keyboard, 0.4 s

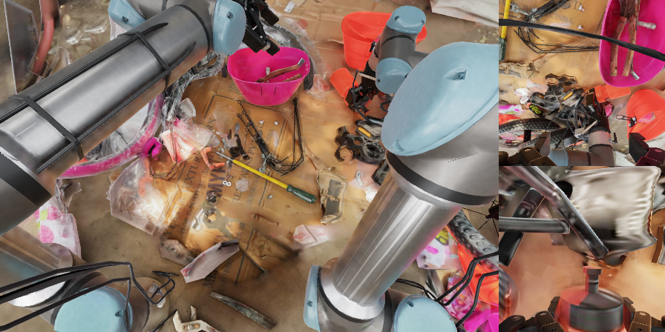R 349 733 539, 0 100 0, -90 0 -44, 67. L 46 425 497, 71 71 -2, 3 0 100, 87. Camera 764, -3 92 39, 100 3 0

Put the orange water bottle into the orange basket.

R> d1 r56 k1 x40
